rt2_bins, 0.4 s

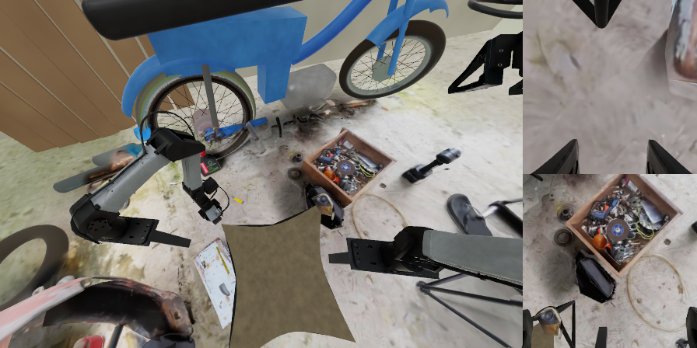R 272 -450 751, 48 -1 -88, -3 -100 0, 98. L 131 212 126, -33 -35 -88, -79 61 6, 44. Camera -43 -76 937, 49 9 -87, 10 -99 -5

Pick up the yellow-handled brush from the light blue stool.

0 128 128 128 128 128 128 0 94 129 130 113 138 117 144
